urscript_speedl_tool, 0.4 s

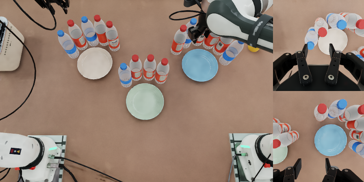R 246 716 462, 2 100 -1, 90 -1 43, 54. L -358 734 618, 2 100 -2, 100 -2 0, 54. Camera 1048, -2 95 31, 100 2 0

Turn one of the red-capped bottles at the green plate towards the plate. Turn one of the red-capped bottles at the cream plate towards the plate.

speedl(in_tool([0.014, -0.134, 0.061, 0.00, 0.00, -0.18]), a=5) # right
rq_move(101) # right
speedl(in_tool([0.009, 0.019, 0.056, -0.01, 0.02, -0.02]), a=5) # left
rq_move(98) # left
